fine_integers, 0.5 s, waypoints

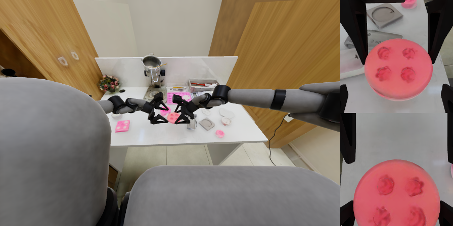R 447 25 110, -1 68 -73, 100 1 0, 77. L 451 80 123, 0 -87 -50, -100 0 0, 89. Base. Camera 67 61 534, 70 0 -72, 0 -100 0
44663,2485,11023,-17795,-17862,-6948,7686,45109,8030,12270,15784,-15867,9134,8906,0,0,0

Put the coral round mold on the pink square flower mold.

44672,2528,11115,-17756,-17882,-6966,3658,45101,7699,11771,15946,-15870,9160,8906,0,0,-2
